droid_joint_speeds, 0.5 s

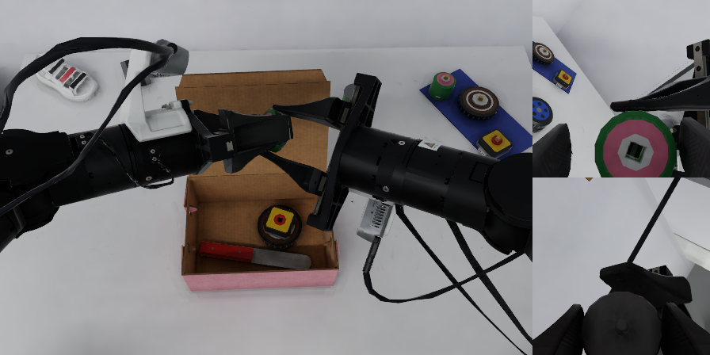R joints 33 72 -55 81 26 62, 273 -3 320, 48 84 -26, -81 32 -48, 38. L joints -23 74 -57 -87 43 48, 277 14 322, 39 -89 -22, -56 -42 71, 57. Camera 5 1 706, 49 2 -87, 1 -100 -2

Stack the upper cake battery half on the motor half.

[0.00, 0.00, 0.00, 0.00, 0.00, 0.00, 1.00, 0.00, 0.00, 0.00, 0.00, 0.00, 0.00, 0.36]
